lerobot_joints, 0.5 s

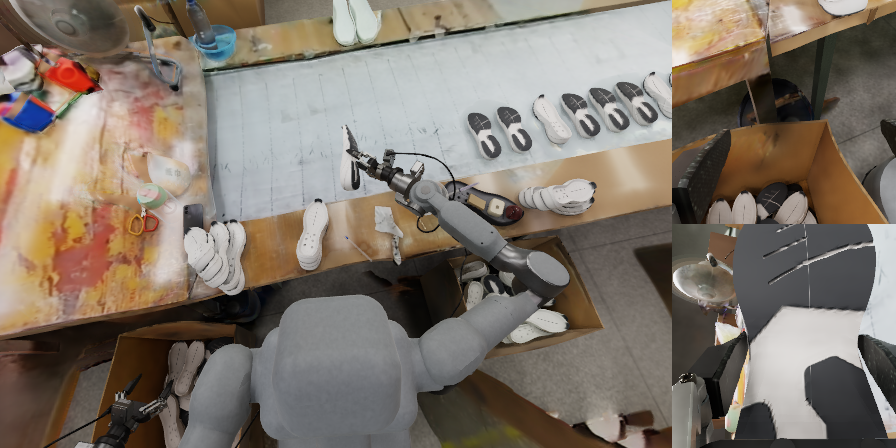R joints 4 29 -48 99 152 -8 7, 641 -89 215, 66 69 -30, -3 -38 -92, 73. L joints -9 73 92 -101 -62 -27 61, -8 524 119, 75 -17 -64, -21 -98 1, 91. Camera 44 -2 1119, 37 -2 -93, -6 -100 0
{"right_j1.pos": 4.5, "right_j2.pos": 29.3, "right_j3.pos": -48.0, "right_j4.pos": 99.2, "right_j5.pos": 151.5, "right_j6.pos": -7.7, "right_j7.pos": 7.3, "right_grip.pos": 73, "left_j1.pos": -9.5, "left_j2.pos": 72.9, "left_j3.pos": 92.0, "left_j4.pos": -101.3, "left_j5.pos": -62.2, "left_j6.pos": -27.4, "left_j7.pos": 61.3, "left_grip.pos": 90}

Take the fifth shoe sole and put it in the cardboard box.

{"right_j1.pos": -9.2, "right_j2.pos": 33.9, "right_j3.pos": -40.1, "right_j4.pos": 107.7, "right_j5.pos": 156.5, "right_j6.pos": 1.3, "right_j7.pos": -6.4, "right_grip.pos": 52, "left_j1.pos": 1.2, "left_j2.pos": 73.7, "left_j3.pos": 72.3, "left_j4.pos": -114.6, "left_j5.pos": -69.2, "left_j6.pos": -24.4, "left_j7.pos": 66.0, "left_grip.pos": 90}
